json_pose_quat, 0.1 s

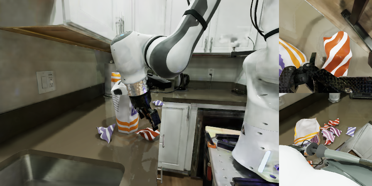R 381 46 73, -13 -42 -90, -79 59 -16, 88. Camera 236 538 309, 35 -91 -21, -93 -36 2
{"arm": {"position": [0.381, 0.046, 0.073], "rotation": [0.152, 0.421, -0.879, 0.163], "gripper": 0.088}}

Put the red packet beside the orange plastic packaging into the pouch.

{"arm": {"position": [0.376, 0.034, 0.035], "rotation": [0.154, 0.417, -0.881, 0.160]}}
